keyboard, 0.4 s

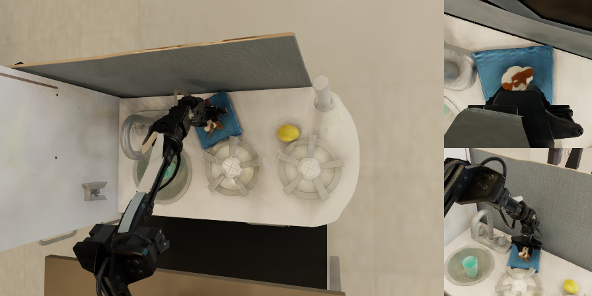R -260 702 84, -2 100 7, 96 0 28, 22. Camera 732, -31 95 2, 95 31 0

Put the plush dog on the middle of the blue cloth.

> a1 f2 z34
